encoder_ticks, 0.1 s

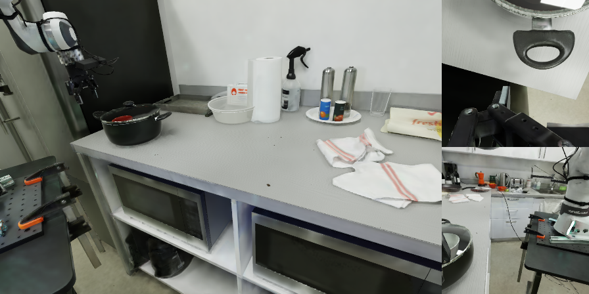R joints 21 30 34 -113 -29 136 -57, 367 489 167, 4 -1 -100, -77 -64 -2, 84. Camera 265 -669 390, 50 74 -45, 80 -60 -8
2289,2391,2435,760,1719,3598,1402,84

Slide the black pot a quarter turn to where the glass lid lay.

2281,2401,2447,770,1741,3585,1386,84
